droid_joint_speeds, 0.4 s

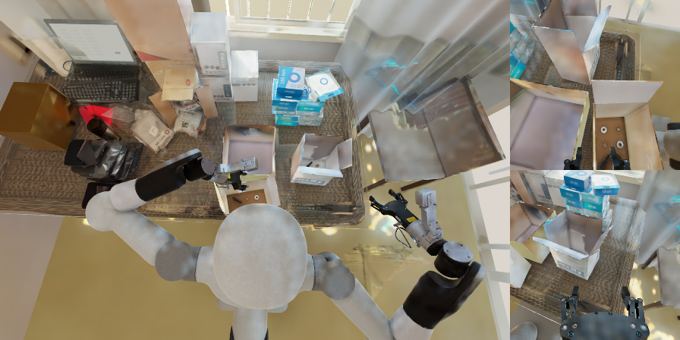R joints -69 43 108 -123 54 59 65, 256 -434 352, 76 30 -58, 37 -93 1, 69. L joints -90 60 74 -127 -75 68 -28, 311 67 245, 13 -53 -84, -98 -22 -1, 46. Camera 80 10 1119, 30 2 -95, 7 -100 0

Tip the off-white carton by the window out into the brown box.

[0.00, 0.00, 0.00, 0.00, 0.00, 0.00, 0.00, 0.00, 0.11, 0.01, 0.24, -0.02, 0.05, -0.21, 0.21, 0.52]
